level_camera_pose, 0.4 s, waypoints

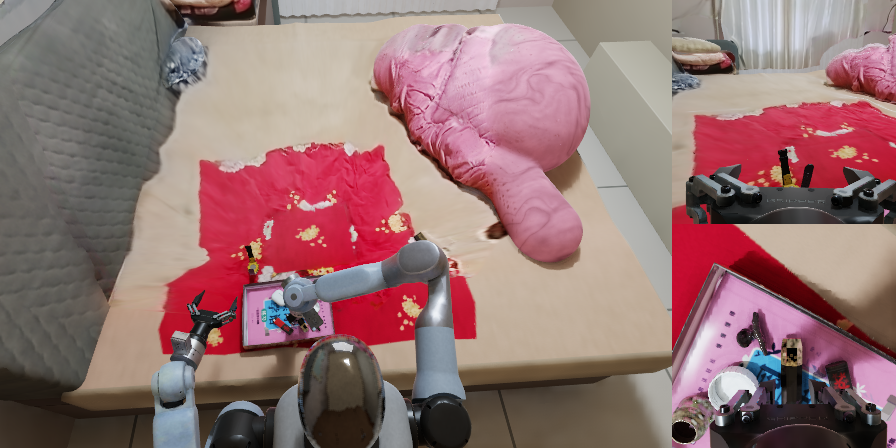R -123 1294 487, -10 99 14, -79 0 -61, 34. L -352 1116 506, 18 28 94, 98 0 -19, 103. Camera 1322, 0 83 56, 100 0 0
R469823372490599514421500439034 L412779376518528594598500481103

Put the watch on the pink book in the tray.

R469824372490599513421500439034
